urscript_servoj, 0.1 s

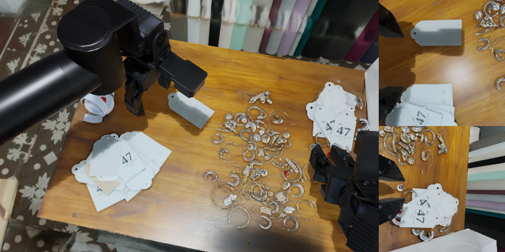R joints 7 -14 1 -138 -44 73 -35, 442 -199 72, 73 1 -68, 2 -100 1, 27. L joints -71 41 -76 -87 -18 15 -87, 515 194 92, 0 1 -100, -87 50 0, 78. Camera 150 65 786, 41 5 -91, 12 -99 0
servoj([0.1211, -0.2494, 0.0241, -2.4047, -0.7726, 1.2742, -0.6125]) # right
rq_move(188) # right
servoj([-1.2396, 0.7138, -1.3178, -1.5257, -0.3058, 0.2618, -1.5215]) # left
rq_move(61) # left

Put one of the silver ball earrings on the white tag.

servoj([0.0878, -0.2620, 0.0268, -2.3669, -0.8566, 1.2834, -0.6744]) # right
rq_move(191) # right
servoj([-1.2712, 0.7466, -1.3609, -1.5491, -0.2655, 0.2626, -1.5007]) # left
rq_move(59) # left
